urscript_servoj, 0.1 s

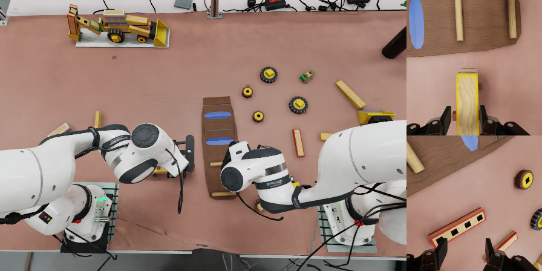R joints 59 8 19 -141 -33 122 39, 165 -175 98, 35 -40 -85, 80 -34 49, 56. L joints -36 -14 -35 -160 -23 153 38, 142 153 128, -1 -12 -99, -100 -1 1, 44. Camera -49 27 1057, 31 3 -95, 0 -100 -3
servoj([1.0365, 0.1412, 0.3272, -2.4546, -0.5777, 2.1267, 0.6814]) # right
rq_move(95) # right
servoj([-0.6349, -0.2428, -0.6089, -2.7955, -0.4024, 2.6724, 0.6620]) # left
rq_move(130) # left

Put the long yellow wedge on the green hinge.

servoj([0.9800, 0.0376, 0.2814, -2.5684, -0.5128, 2.2056, 0.8090]) # right
rq_move(96) # right
rq_move(129) # left
